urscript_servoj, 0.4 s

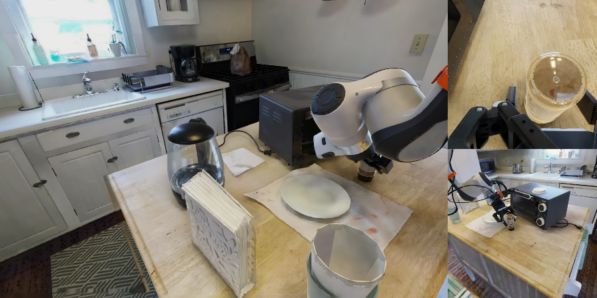R joints 30 26 -33 -133 -49 136 -40, 465 -169 50, -12 -70 -70, -99 17 0, 68. Camera 297 484 422, 70 -53 -48, -62 -78 -6
servoj([0.5170, 0.4453, -0.5784, -2.3273, -0.8473, 2.3785, -0.7060])
rq_move(58)

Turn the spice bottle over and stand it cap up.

rq_move(186)
